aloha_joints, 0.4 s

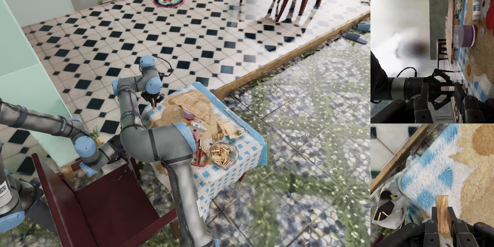R joints -50 -147 -41 -81 90 25, 733 63 75, 1 1 -100, 26 -97 0, 16. L joints -119 -109 -125 -126 -104 269, 513 21 150, 96 -26 0, 0 0 -100, 37. Camera -53 -496 1087, 57 26 -78, 42 -91 0
[-2.080, -1.897, -2.187, -2.192, -1.810, 4.699, 0.42, -0.870, -2.572, -0.708, -1.418, 1.572, 0.430, 0.18]

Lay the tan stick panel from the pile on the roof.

[-2.080, -1.897, -2.187, -2.192, -1.810, 4.699, 0.42, -0.913, -2.486, -0.726, -1.429, 1.563, 0.602, 0.00]
